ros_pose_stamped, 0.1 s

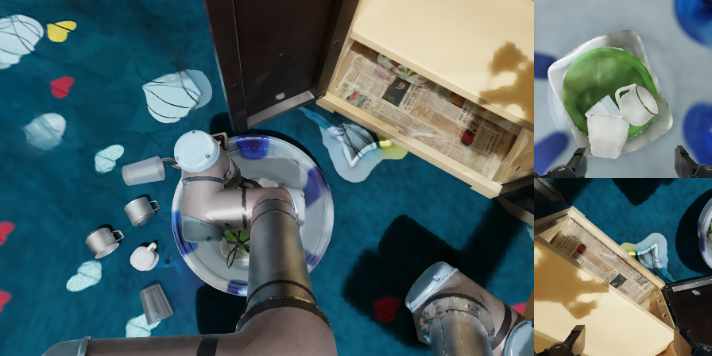R 376 -274 622, 47 3 -88, -2 100 3, 87. L 426 265 197, 0 -16 -99, 48 87 -14, 87. Camera 209 219 1101, 24 -4 -97, -14 -99 0
right_pose: {position: {x: 0.3763, y: -0.2739, z: 0.6220}, orientation: {x: -0.007, y: 0.970, z: 0.015, w: 0.243}}
right_gripper: {position: 0.0874}
left_pose: {position: {x: 0.4256, y: 0.2646, z: 0.1967}, orientation: {x: 0.246, y: 0.966, z: -0.080, w: 0.019}}
left_gripper: {position: 0.0868}

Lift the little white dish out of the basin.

right_gripper: {position: 0.0876}
left_pose: {position: {x: 0.4313, y: 0.2108, z: 0.1524}, orientation: {x: 0.289, y: 0.953, z: -0.080, w: 0.033}}
left_gripper: {position: 0.0872}
